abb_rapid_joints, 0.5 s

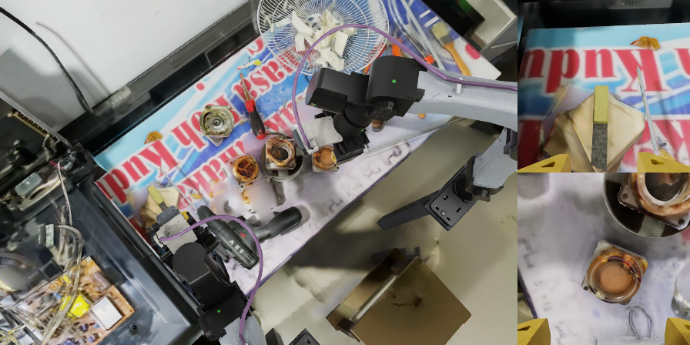R joints 35 103 100 -76 -8 -35, 290 -81 185, 7 21 -98, 94 -34 0, 50. L joints -8 77 36 13 -3 -1, 394 263 149, 88 -8 -46, -9 -100 0, 26. Camera 198 212 958, 18 -18 -97, -68 -73 1
T_ROB_R: MoveAbsJ [35.0,103.0,99.6,-76.3,-7.6,-34.7], vmax, fine, tool0;
T_ROB_R: g_MoveTo 49.7;
T_ROB_L: MoveAbsJ [-7.8,76.7,36.3,12.7,-2.5,-1.4], vmax, fine, tool0;
T_ROB_L: g_MoveTo 26.4;

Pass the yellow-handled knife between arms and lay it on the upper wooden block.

T_ROB_R: g_MoveTo 49.6;
T_ROB_L: MoveAbsJ [-9.5,70.0,38.3,-1.9,-4.9,-3.2], vmax, fine, tool0;
T_ROB_L: g_MoveTo 26.6;
